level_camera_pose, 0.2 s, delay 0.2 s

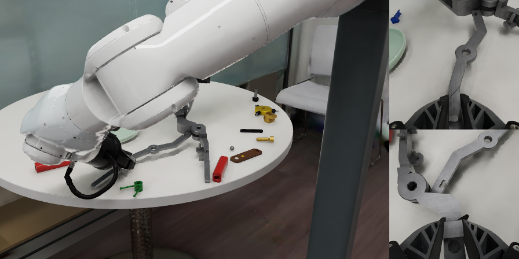R -33 389 1016, -1 97 -26, -99 1 11, 23. L -152 443 856, 39 58 72, 82 14 -56, 12. Camera 465, 0 39 92, 100 0 0
R492597504499597474401501511023 L462611464539558572582514444012

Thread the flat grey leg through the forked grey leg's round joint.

R491597503497596474401500510000 L461611462541557571581513443000
